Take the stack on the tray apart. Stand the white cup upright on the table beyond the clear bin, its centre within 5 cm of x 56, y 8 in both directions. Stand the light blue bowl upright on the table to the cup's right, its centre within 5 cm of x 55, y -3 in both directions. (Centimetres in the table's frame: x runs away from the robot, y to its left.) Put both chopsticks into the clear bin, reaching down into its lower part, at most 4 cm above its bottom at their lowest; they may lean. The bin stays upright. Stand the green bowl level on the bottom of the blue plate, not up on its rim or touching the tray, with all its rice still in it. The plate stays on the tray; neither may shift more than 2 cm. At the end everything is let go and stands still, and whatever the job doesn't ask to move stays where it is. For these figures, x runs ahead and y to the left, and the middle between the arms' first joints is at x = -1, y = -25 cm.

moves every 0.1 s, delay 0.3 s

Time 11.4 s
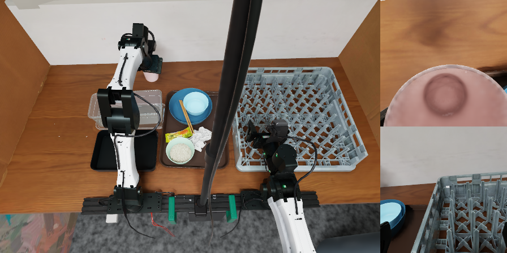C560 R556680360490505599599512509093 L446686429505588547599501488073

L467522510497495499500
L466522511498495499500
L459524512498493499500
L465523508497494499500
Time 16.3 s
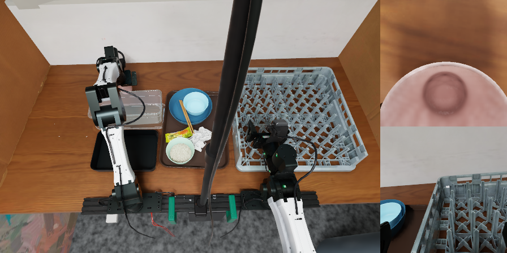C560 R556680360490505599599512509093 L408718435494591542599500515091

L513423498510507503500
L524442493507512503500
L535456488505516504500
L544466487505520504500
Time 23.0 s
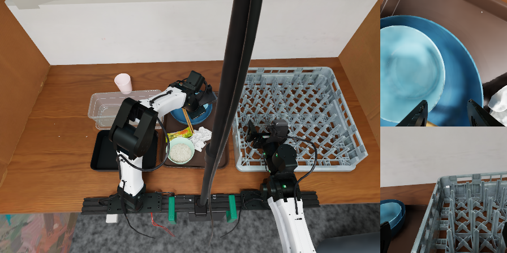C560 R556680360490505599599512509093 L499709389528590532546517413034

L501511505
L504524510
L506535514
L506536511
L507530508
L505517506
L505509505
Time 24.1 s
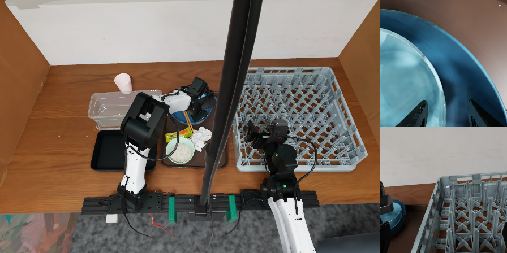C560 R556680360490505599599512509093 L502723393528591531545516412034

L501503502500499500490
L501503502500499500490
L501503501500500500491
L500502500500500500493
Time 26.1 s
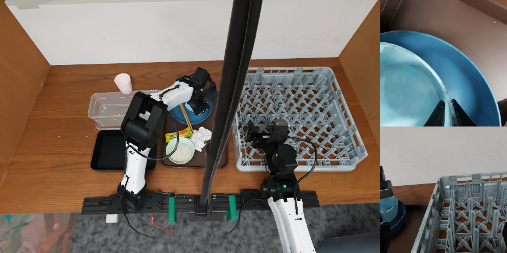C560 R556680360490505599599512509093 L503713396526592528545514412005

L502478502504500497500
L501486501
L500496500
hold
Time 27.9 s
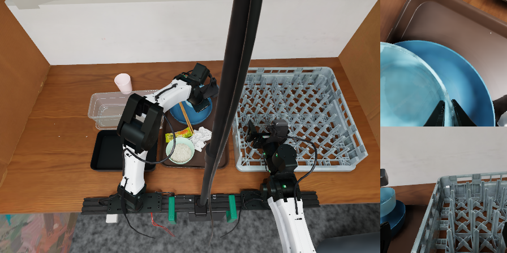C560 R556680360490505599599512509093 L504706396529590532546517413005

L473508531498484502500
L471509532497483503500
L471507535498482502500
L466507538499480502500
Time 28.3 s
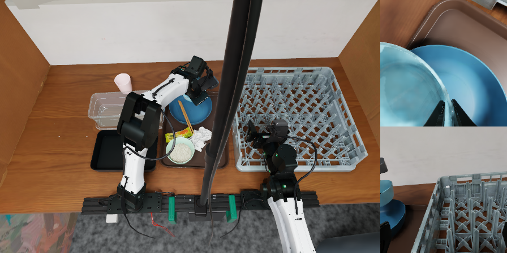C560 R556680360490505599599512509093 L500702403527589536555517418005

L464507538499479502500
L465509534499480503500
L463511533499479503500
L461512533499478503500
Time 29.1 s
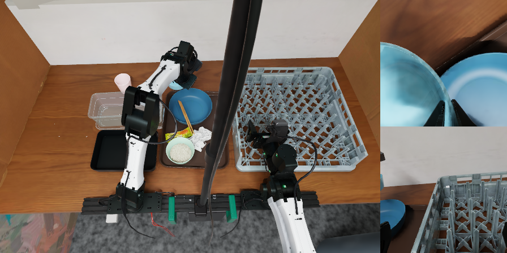C560 R556680360490505599599512509093 L484700423513590543580516442005

L454519524498479502500
L453520521499479503500
L453521519499480503500
L454529516498481503500
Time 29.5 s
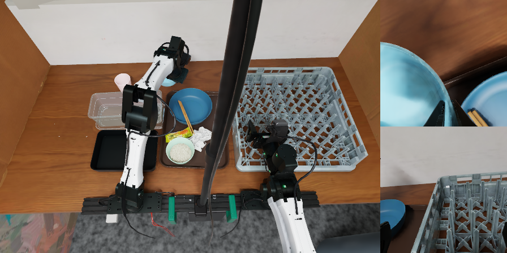C560 R556680360490505599599512509093 L475701430506590544589515456005

L457535513498483503500
L462538511498485503500
L468536508498488503500
L476538502497491503500
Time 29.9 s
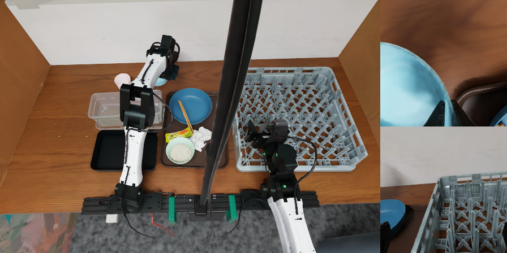C560 R556680360490505599599512509093 L462705436497590544596515475005

L482539499496494503500
L485541495495496504500
L485540494494496504500
L485538494494497504500
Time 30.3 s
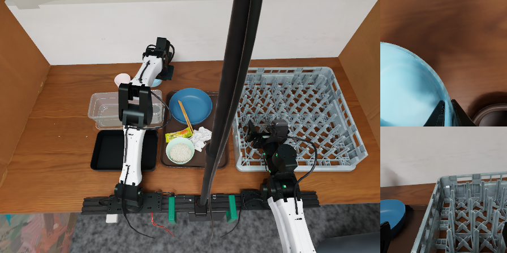C560 R556680360490505599599512509093 L456709439494588546598515485005

L486536494495497504500
L486535494495497503500
L485535493495497504500
L485534494495497504500
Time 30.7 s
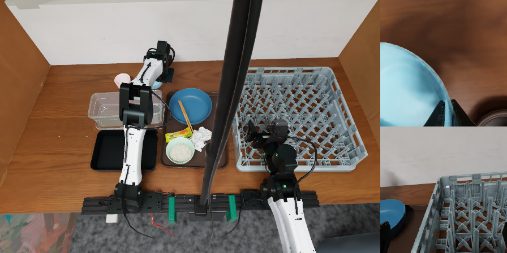C560 R556680360490505599599512509093 L456714440493589546598515485005

L485532494495497504500
L485529494495497504500
L485527493495497503500
L485526493495497503500
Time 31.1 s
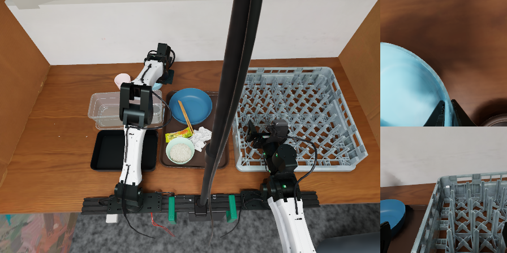C560 R556680360490505599599512509093 L456716440493589546598515485005

L486526494495497503500
L486525494495497503500
L487522494496497503500
L492514496498498502500
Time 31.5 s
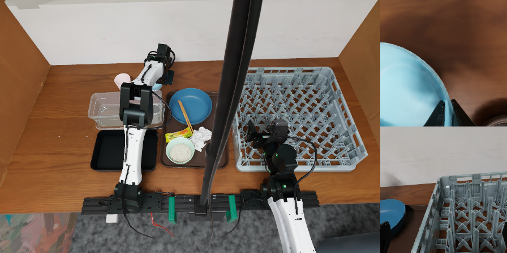C560 R556680360490505599599512509093 L456717439493589545598515485005

L497504499
hold
hold
hold
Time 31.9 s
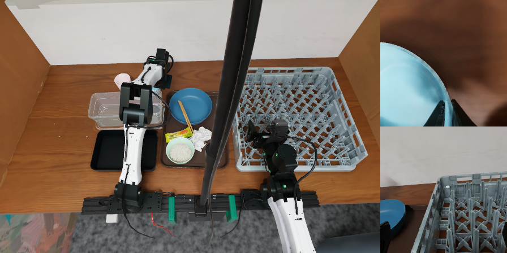C560 R556680360490505599599512509093 L452724438490591541598517487005

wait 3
L501500500500500500490
L501502500
L501502500500500500539
L501502500500500500539
L502497500500500500524
L504492502
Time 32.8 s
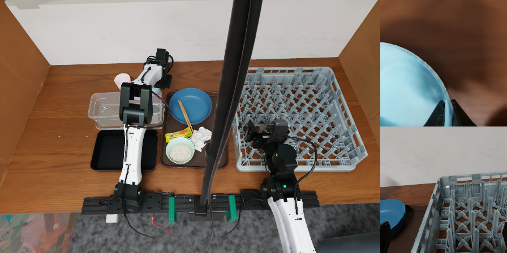C560 R556680360490505599599512509093 L452724438489590542598517488005

L506476498
L508460496
L513442491
L518425486504500498500
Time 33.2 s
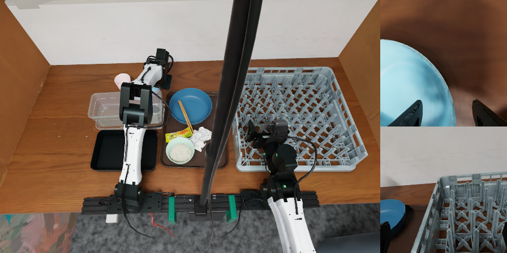C560 R556680360490505599599512509093 L452723437489591541598518488043

L518429494507500498500
L524435494508499497500
L526450485504497497500
L529459476501496497500
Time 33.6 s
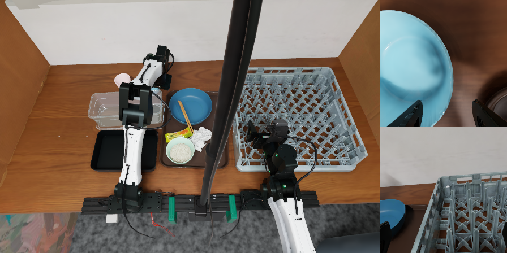C560 R556680360490505599599512509093 L453716431487593534598518488043

L532459474502494495500
L532458472502493495500
L529461468500492495500
L520472477501493496500
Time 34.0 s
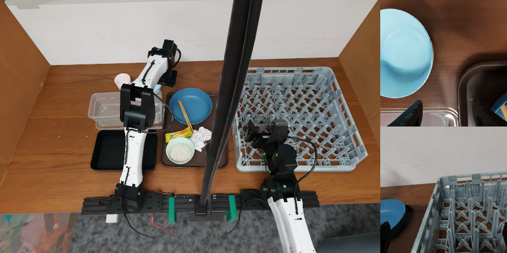C560 R556680360490505599599512509093 L460706425487594532598517489043

L519477476500493495500
L518480469498491495500
L521480460495491495500
L519481470498493495500
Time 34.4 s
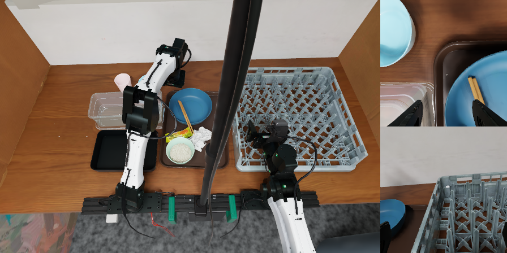C560 R556680360490505599599512509093 L469699417488595529599514495043

L519483469497493494500
L518486463495491494500
L521487456493490493500
L519486468496493493500
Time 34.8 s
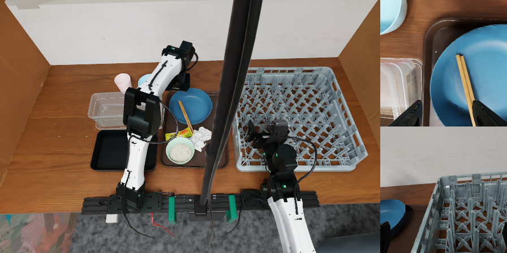C560 R556680360490505599599512509093 L474697408487596524599512502043

L518487467496492493500
L516489461494490493500
L519491453492489493500
L517490465494492493500
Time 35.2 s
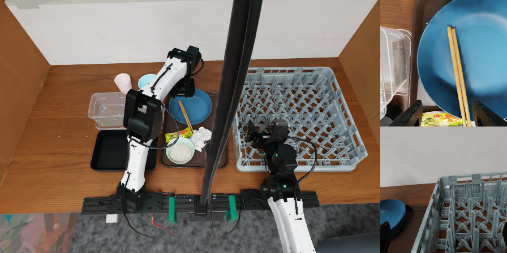C560 R556680360490505599599512509093 L479697398489598517599510510043

L516492465494491493500
L515496462493490493500
L516497459493490493500
L516495464494492493500
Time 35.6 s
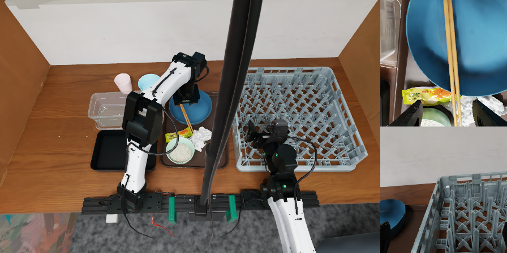C560 R556680360490505599599512509093 L484697388491599509598507518043

L513499474496494494500
L510502482497495495500
L509505485498497495500
L508503487498498496500
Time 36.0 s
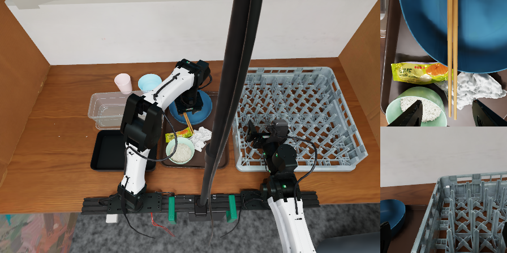C560 R556680360490505599599512509093 L487699377494600501596506526043

L508500488499499496500
L508498490500499496500
L507498490500499496500
L507497490499500496500
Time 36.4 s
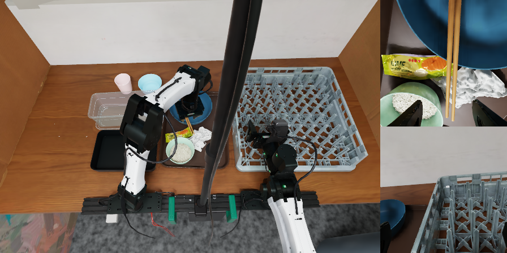C560 R556680360490505599599512509093 L488703374495600498595505530043

L507497490499500496500
L507495491500500496500
L506493492500500497500
L506490494500501497500
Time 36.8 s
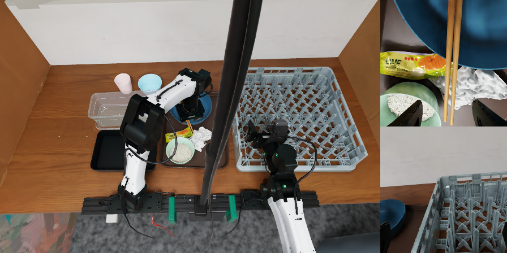C560 R556680360490505599599512509093 L489706373495600498595505531043

L506489495501501496500
L506489495501501496500
L506489495501501497500
L505491496
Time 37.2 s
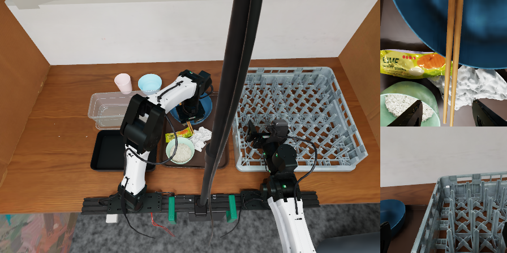C560 R556680360490505599599512509093 L489707372496600497595505532043

L503496497
L501498498
hold
hold
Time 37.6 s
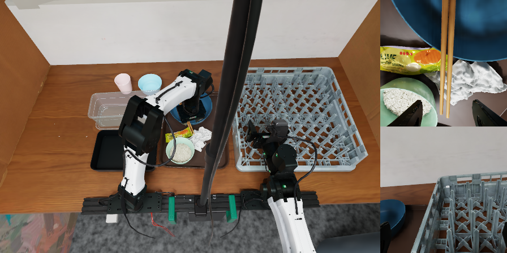C560 R556680360490505599599512509093 L491705372498600499595502531043

L499503499
L499507499
L498518496
L499524497499501500500
L498526495
L498519497
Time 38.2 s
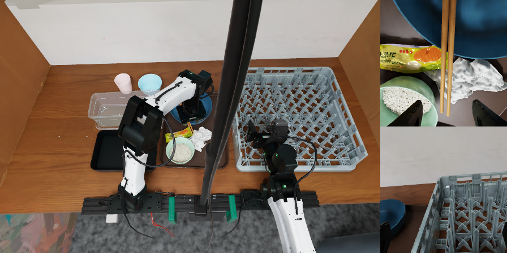C560 R556680360490505599599512509093 L491706371499600499595502531043

L499517497
L500517498
L499518498
L499518498
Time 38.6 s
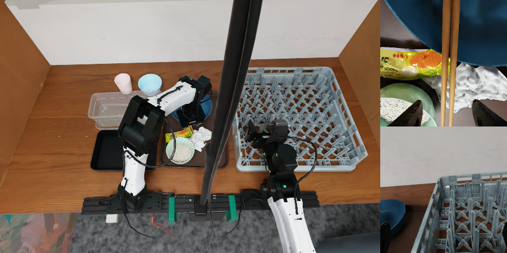C560 R556680360490505599599512509093 L490711370499600499595501531043

L499519498
L499519497
L499521497498501502500
L498519497498501502500
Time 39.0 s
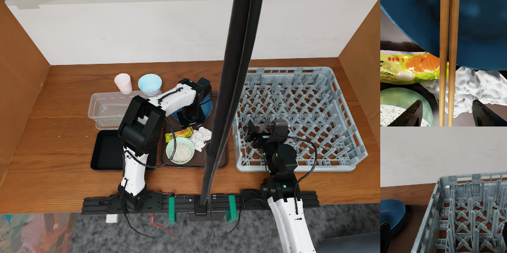C560 R556680360490505599599512509093 L491713370500600500595500531043

L498517497497501502500
L498515497497500502500
L498514498497500502500
L498514498497500503500
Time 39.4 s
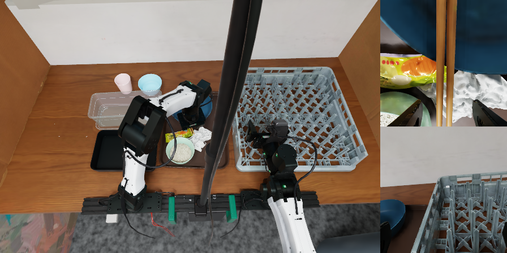C560 R556680360490505599599512509093 L491715370500600501595499530043

L498514498497500503500
L498512498498500502500
L499507499
L499503499
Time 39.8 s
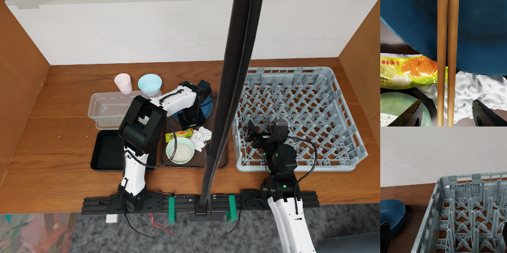C560 R556680360490505599599512509093 L491716370500600500595500530043

hold
hold
L500501500500500500460
L500501500500500500460
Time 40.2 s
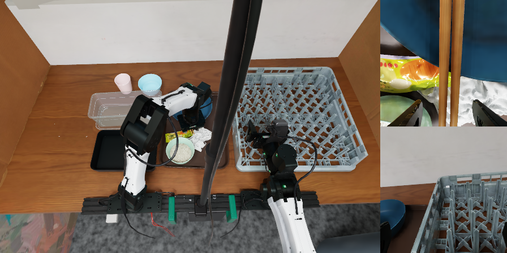C560 R556680360490505599599512509093 L491719369499600498595502530043

L500501500500500500480
L499501500500500500493
L501495501500500500494
L502489503500500500494
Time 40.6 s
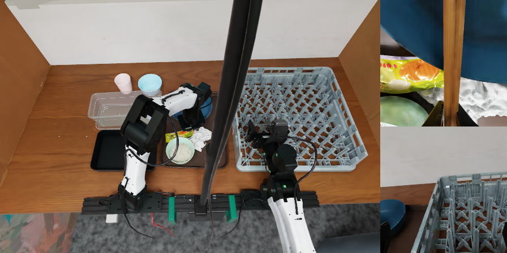C560 R556680360490505599599512509093 L491719369499600498595502530007

L503471504502500500494
L504452506505500500494
L507439510509500499494
L507429512512500499494
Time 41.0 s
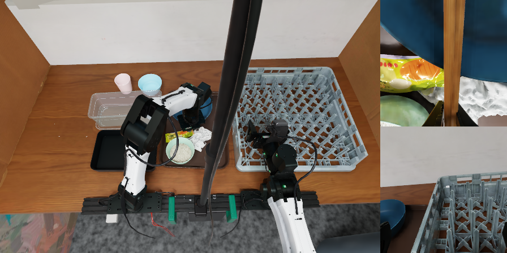C560 R556680360490505599599512509093 L490718369498600497595503530007

L505436512513500498494
L503447512513500498494
L501465509510500499494
L500475508508500499494
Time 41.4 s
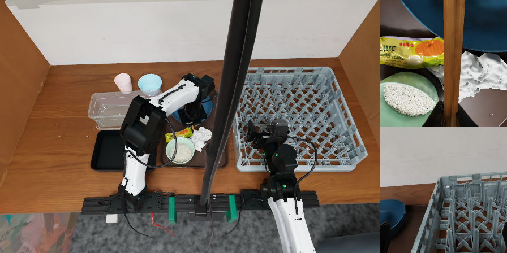C560 R556680360490505599599512509093 L491706368495600497595506530007

L500478507507499498494
L500478507506499498494
L500478507506500498494
L500478507506500498494
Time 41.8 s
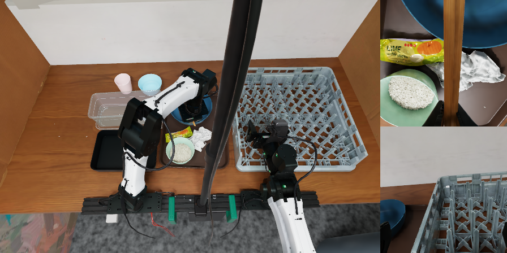C560 R556680360490505599599512509093 L492700369495600501595505529007

L500482506506500498494
L499487504504500499494
L499494502
hold
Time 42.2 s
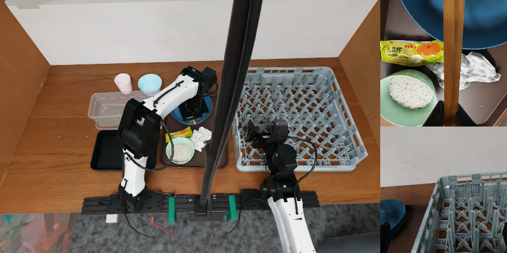C560 R556680360490505599599512509093 L492697370496600504595503530007

hold
hold
hold
L498501501500498500494
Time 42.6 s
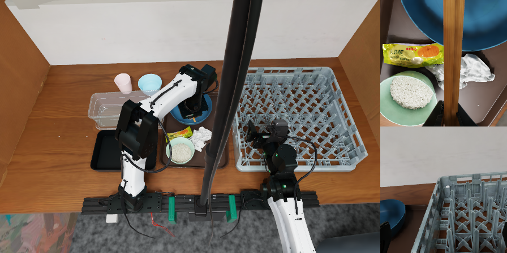C560 R556680360490505599599512509093 L492694371496600507595501530007

L495500503500496500494
L489499506500490500494
L484498509499486500494
R497501499498500500460 L476497514500480499494
R494501498496500500460 L473497518500476499494
R486501496490500500471 L471498517500474499494
R482496495487501501488 L471498518500474499494
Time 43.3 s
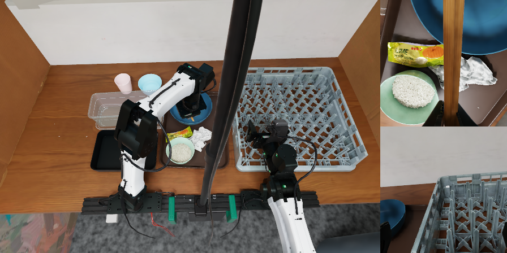C560 R556681360490506599599512510083 L489694372495600506593502538007

R479493493484504502495 L470500518500473500494
R481494493482507502500 L470501518499473500494
R482495494480509502500 L470504518499473500494
R482494495481511503500 L469507519498473500494
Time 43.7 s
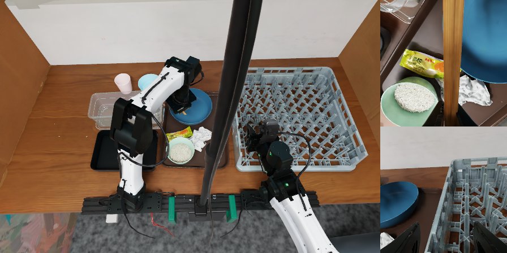C560 R547684357481521596598512516043 L479692377495600505580501560007

R478493496482511505500 L468511518497473500494
R475493496482510506500 L468513519497473500494
R471494496481509507500 L468513518496474500494
R467495495481508508500 L468513519496474500494
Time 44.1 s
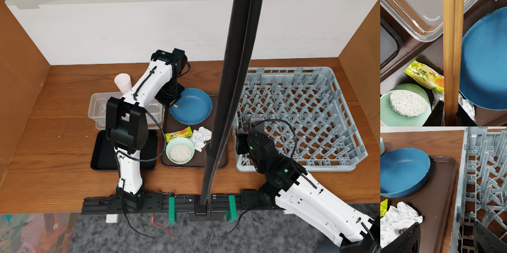C560 R538687353482545587598510516043 L470690382495600506563499577007

R462498494480506509500 L468513519497474500494
R459501492479505509500 L468514519497473500494
R456504490478503509500 L467516518496473500494
R454505488477502508500 L467518518496473499494
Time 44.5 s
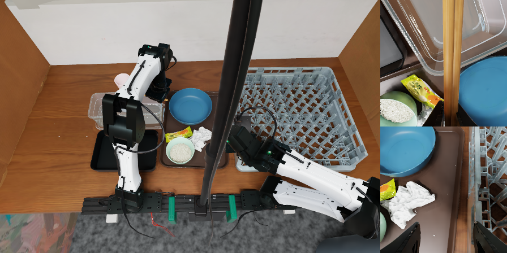C560 R528688350488569572599509507043 L458690389493600504537499593006

R456505488477502508500 L470530516496476499494
R457506488478502507500 L475540513496479499494
R464505489482501506500 L483542510496484499494
R466511491484500506500 L490550501495490499494
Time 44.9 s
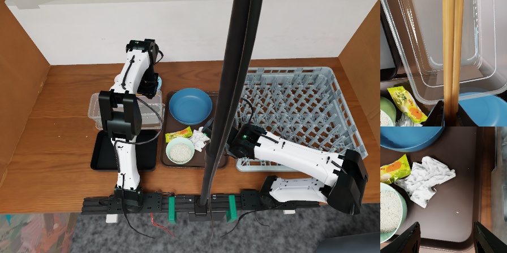C560 R515692346489585552599511502043 L447692395493600501510499599006

R469514492485500505500 L495556496494494499494
R471516493486500504500 L497556491492496500494
R473513495489500504500 L497550491492497500494
R478511499493500504500 L497545491493498500494
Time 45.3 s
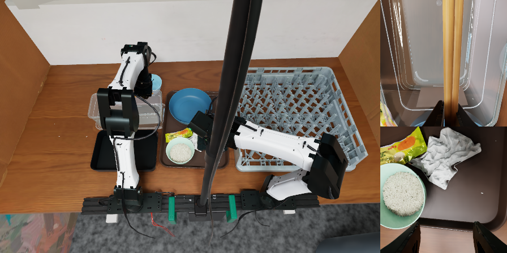C560 R505696343488593535599514499043 L441700400493600504496496600006

R482510501496500503500 L497540491494498500494
R487510502497501503500 L497536490493499500494
R489509502 L497534490493499500494
R492508502 L498532490494499500494
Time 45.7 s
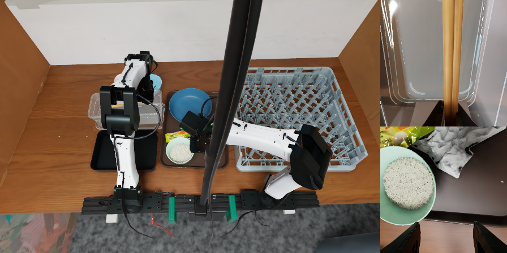C560 R500701342487596524599514498043 L441709400493600503494497600006

R495510501 L497531490494499500494
R496511501 L498530490493499500494
R498513500498500499500 L498530490493499500494
R499513499497500498500 L497530490494499500494
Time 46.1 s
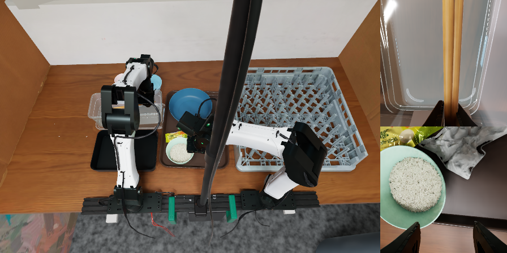C560 R496704342485596522599516497043 L441714400493600503494497600006

R501511498497500498500 L498527490494499499494
R501508498 L497524489494499500494
R501505499 L498522490494499500494
R502505500 L497522490494499500494
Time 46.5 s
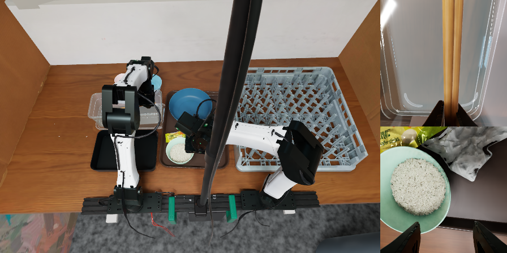C560 R495706343484596521599517497043 L441717400493600502494497600006

R502505500 L498522490494499500494
R501505499 L498522490494499500494
R501505499 L498518492495499499494
R501504499 L498510495497499499494
R502502500 L499503499
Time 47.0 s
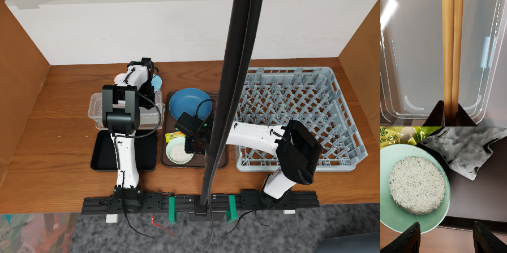C560 R494707343484597521599517497043 L441719399493600501494499600006

R502502499
hold
hold
hold
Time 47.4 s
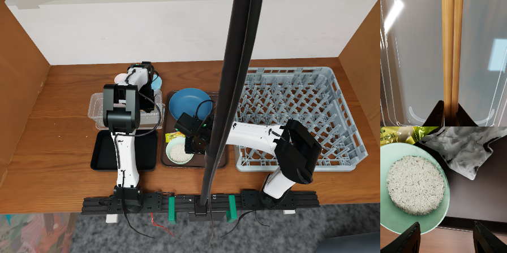C560 R495708343485597520599516497043 L440722397493600497493502600006

hold
hold
hold
hold
